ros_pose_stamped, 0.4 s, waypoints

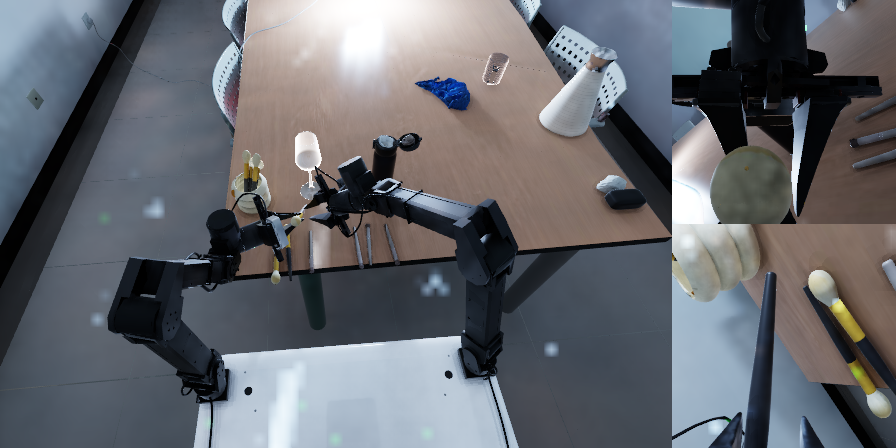R 375 57 144, 25 76 -60, -58 -38 -72, 27. L 341 90 171, 41 -91 -5, -64 -25 -73, 13. Camera -179 22 881, 57 -3 -82, -8 -100 -2
right_pose: {position: {x: 0.3751, y: 0.0570, z: 0.1440}, orientation: {x: -0.830, y: 0.332, z: 0.028, w: 0.447}}
right_gripper: {position: 0.0267}
left_pose: {position: {x: 0.3410, y: 0.0905, z: 0.1710}, orientation: {x: 0.403, y: -0.602, z: 0.679, w: 0.115}}
left_gripper: {position: 0.0129}

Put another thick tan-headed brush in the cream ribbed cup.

right_pose: {position: {x: 0.3526, y: 0.0660, z: 0.1260}, orientation: {x: -0.930, y: 0.209, z: -0.065, w: 0.294}}
right_gripper: {position: 0.0272}
left_pose: {position: {x: 0.3943, y: 0.1617, z: 0.2184}, orientation: {x: 0.626, y: -0.481, z: 0.603, w: 0.116}}
left_gripper: {position: 0.0000}
